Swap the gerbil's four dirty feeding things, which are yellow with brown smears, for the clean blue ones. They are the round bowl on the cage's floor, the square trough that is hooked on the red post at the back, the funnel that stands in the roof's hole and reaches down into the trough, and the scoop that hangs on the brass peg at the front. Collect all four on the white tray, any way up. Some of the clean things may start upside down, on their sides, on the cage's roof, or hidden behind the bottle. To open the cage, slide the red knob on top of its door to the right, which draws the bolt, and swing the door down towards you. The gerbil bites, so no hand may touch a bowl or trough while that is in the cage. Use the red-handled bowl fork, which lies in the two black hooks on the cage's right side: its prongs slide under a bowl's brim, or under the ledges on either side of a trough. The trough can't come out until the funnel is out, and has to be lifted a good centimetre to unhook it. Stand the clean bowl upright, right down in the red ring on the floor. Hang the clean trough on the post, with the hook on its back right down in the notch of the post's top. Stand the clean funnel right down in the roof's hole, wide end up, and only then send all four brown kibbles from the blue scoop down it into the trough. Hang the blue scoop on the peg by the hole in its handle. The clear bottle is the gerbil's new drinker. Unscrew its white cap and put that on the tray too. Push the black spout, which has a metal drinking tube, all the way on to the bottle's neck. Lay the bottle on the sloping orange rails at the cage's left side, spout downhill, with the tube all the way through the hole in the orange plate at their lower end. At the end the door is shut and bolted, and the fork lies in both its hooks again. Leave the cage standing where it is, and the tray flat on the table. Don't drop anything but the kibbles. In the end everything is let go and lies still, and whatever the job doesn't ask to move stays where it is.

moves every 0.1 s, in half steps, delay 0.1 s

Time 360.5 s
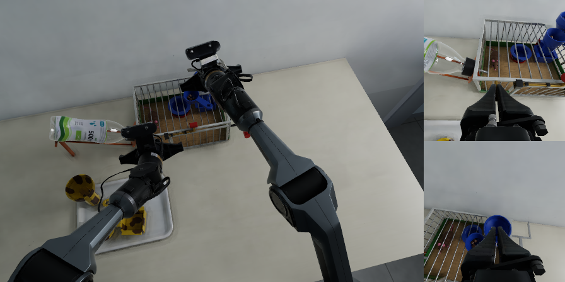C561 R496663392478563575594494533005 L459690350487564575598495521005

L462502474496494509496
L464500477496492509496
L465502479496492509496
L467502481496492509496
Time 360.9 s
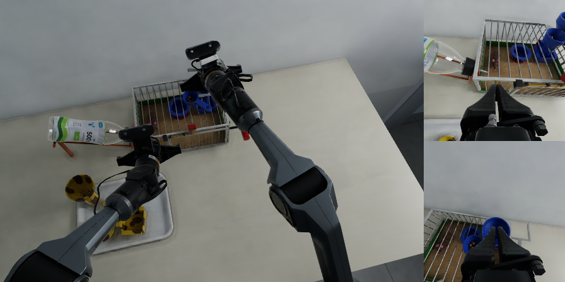C561 R496663392478563575594494533005 L458690349488564576598495520005

L467500481496492509496
L468500484496490509496
L468502484496490509496
L470500486496490509496
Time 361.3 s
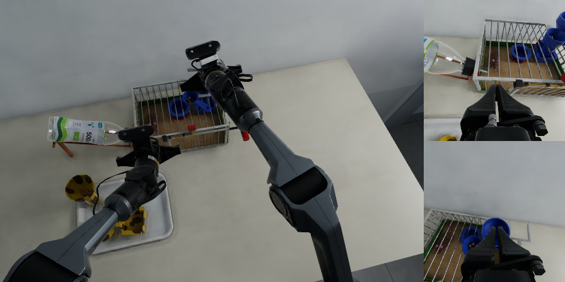C561 R496663392478563575594494533005 L458690349488564576598495520005

L476500489496490509496
L479500494498492508496
L482500497498492508496
L482500497498492508496
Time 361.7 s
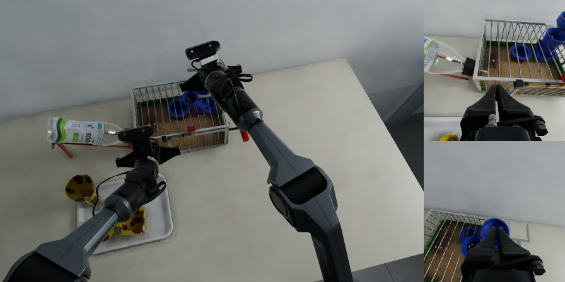C561 R496663392478563575594494533005 L457690348488565575598495520005

L482500497498492508496
L482500497498492508496
L482500497498492508496
L482500497498492508496
L482500497498492508496
L482500499499492506496
L484500499499494504496
L484500501500494502496
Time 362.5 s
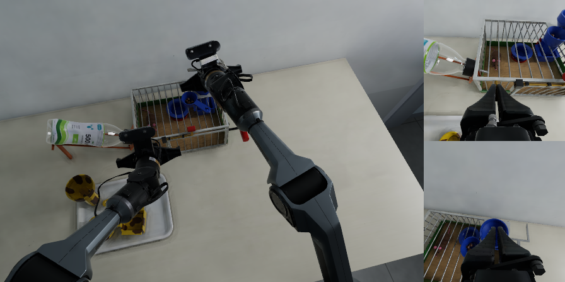C561 R496663392478563575594494533005 L457690347486565575598498521005

L484500501
L485500501
L485500501
L485500501
L487500502
L487500502
L487500502
L490500500
L490500500
L490500500
L492500500
L492500500
L492500500
L492500500
L492500500
L492500500
L492500500
L494500501
L494500501
L492500500
L494500501
L494500501
L494500501
R502500498498496500500 L494500501
R505500495498492498500 L494500501
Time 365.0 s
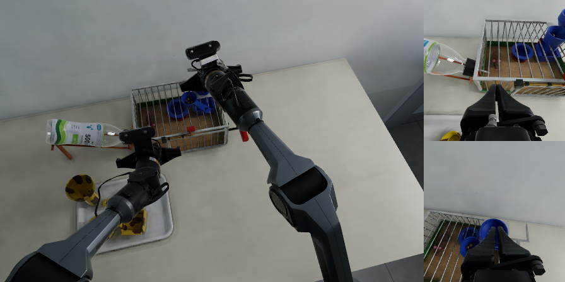C561 R496663392478563575594494533005 L457690347485565575598499521005

R509502487495480495500 L494500501
R516506481493472495500 L494500501
R525512474491464494500 L494500501
R529518467491460494500 L494500501
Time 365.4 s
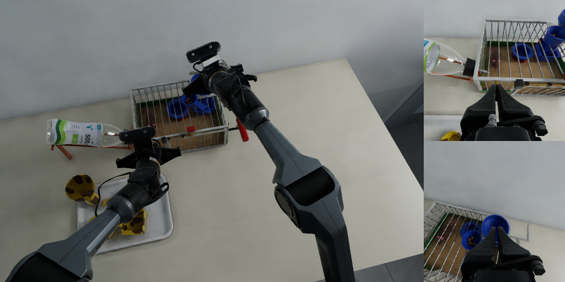C561 R497664389471566570589492545005 L457690347485565575598499521005

R533526457493458497500 L494500501
R534532450494456499500 L494500501
R537538444497460504500 L494500501
R540540442499464506500 L494500501
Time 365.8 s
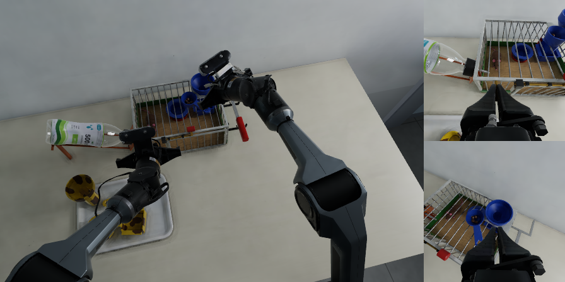C561 R502668381457570557575493565005 L457690347485565575598499521005

R538536448501472506500 L494500501
R540538453501478506500 L494500501
R540544453501484506500 L494500501
R542546453500486508500 L494500501
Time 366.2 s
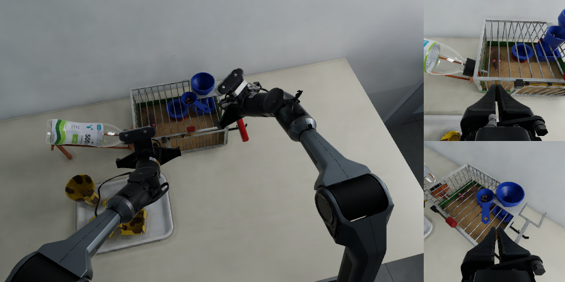C561 R509674371446569548564496577005 L457690347485565575598499521005

R530532471501492506500 L494500501
R525528476501496506500 L494500501
R523526478 L494500501
R523528476499498504500 L494500501
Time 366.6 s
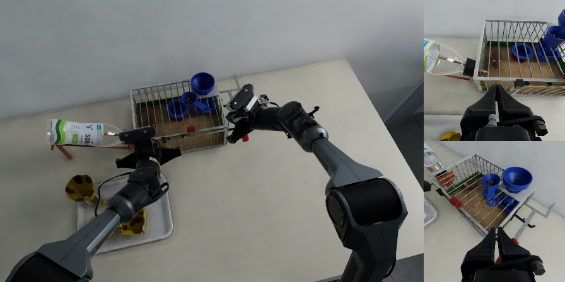C561 R514680365441567545560498580005 L457690347485565575598499521005

R522524480 L494500501
R518520483497500504500 L494500501
R515516487 L494500501
R510510492 L494500501
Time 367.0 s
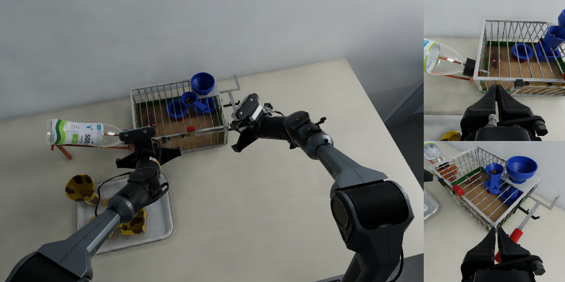C561 R516684361441567544558498581005 L457690347485565575598499521005

R509508494 L494500501
R511508494 L494500501
R512512492 L494500501
R512514490497502504500 L494500501
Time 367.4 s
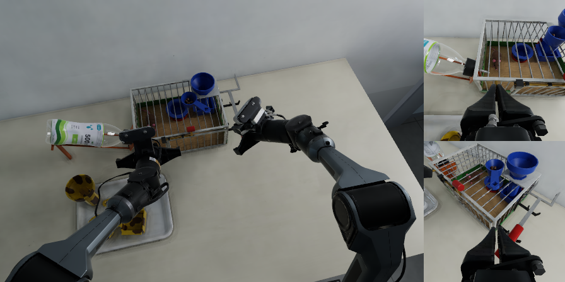C561 R518686360441567545559498581005 L457690347485565575598499521005

R510510492 L494500501
R509506498 L494500501
R506502499 L494500501
R504500501 L494500501
